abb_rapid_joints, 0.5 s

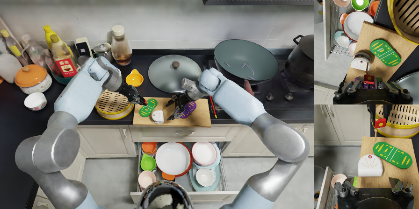R joints -103 -62 72 77 84 -15 -65, 528 -35 71, -2 57 -82, 100 3 0, 82. L joints 87 76 -41 -73 66 -14 -74, 542 77 143, 7 -60 -80, 96 25 -10, 25. Camera 2 18 891, 58 0 -82, 0 -100 0
T_ROB_R: MoveAbsJ [-102.8,-61.9,72.1,77.1,83.6,-14.8,-65.2], vmax, fine, tool0;
T_ROB_R: g_MoveTo 81.8;
T_ROB_L: MoveAbsJ [86.6,76.4,-41.2,-72.6,66.2,-14.1,-73.8], vmax, fine, tool0;
T_ROB_L: g_MoveTo 24.8;

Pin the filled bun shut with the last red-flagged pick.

T_ROB_L: MoveAbsJ [90.4,77.0,-49.4,-69.1,71.2,-17.2,-76.3], vmax, fine, tool0;
T_ROB_L: g_MoveTo 0.0;
